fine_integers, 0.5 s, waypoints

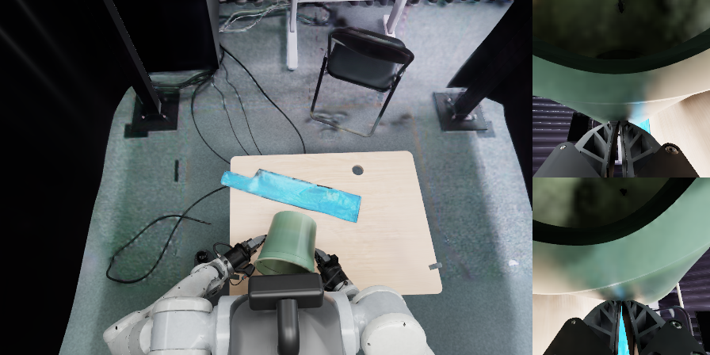R 236 -156 114, 83 40 -39, 47 -11 88, 0. L 292 36 115, 58 -80 -18, -19 8 -98, 0. Camera 21 32 1316, 39 -1 -92, -3 -100 0
23602,-15554,11366,15157,17448,14052,0,29168,3567,11479,-7918,20357,-17687,0

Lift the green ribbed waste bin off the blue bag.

23563,-14541,10129,14353,17098,14545,48,28295,2342,9889,-7092,19841,-18247,0
